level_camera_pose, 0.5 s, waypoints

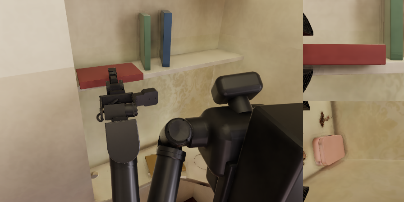R 487 723 849, -27 28 92, 96 2 27, 105. L -148 286 704, -24 0 97, 0 100 0, 51. Camera 914, 0 48 88, 100 0 0
R622681462473528592596502527105 L463572426476500597500600500051

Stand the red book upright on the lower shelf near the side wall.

L463572428477500597500600500050
